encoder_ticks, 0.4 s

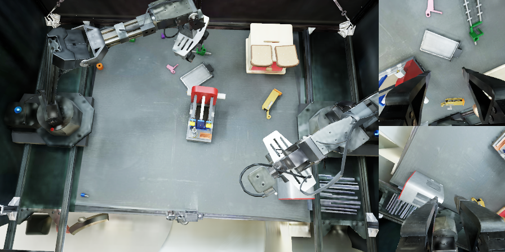R joints 34 -14 12 0 87 1, -173 -224 258, -5 7 -100, 82 57 0, 24. L joints 25 29 -28 0 86 -127, 210 8 166, 1 -4 -100, 88 -47 2, 49. Camera -277 1 1035, 26 2 -97, 4 -100 -1
2432,1883,2180,2052,3033,2054,24,2338,2380,1730,2050,3030,598,49

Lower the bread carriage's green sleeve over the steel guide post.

2432,1883,2180,2052,3033,2054,24,2441,2531,1636,2049,2983,462,50
